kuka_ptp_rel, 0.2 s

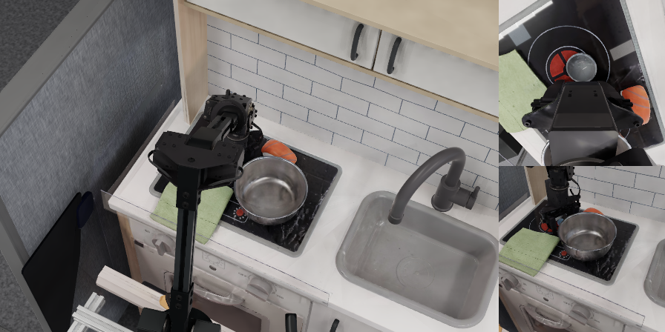R joints 14 25 14 4 51 -52, 335 97 84, 0 1 -100, 90 -43 0, 47. Camera -312 -254 1190, 49 25 -83, 47 -88 2

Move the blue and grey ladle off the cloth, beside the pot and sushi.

PTP_REL {A1 0.17, A2 0.01, A3 -0.08, A4 -0.47, A5 -0.06, A6 0.20}
GRIP(43.7)
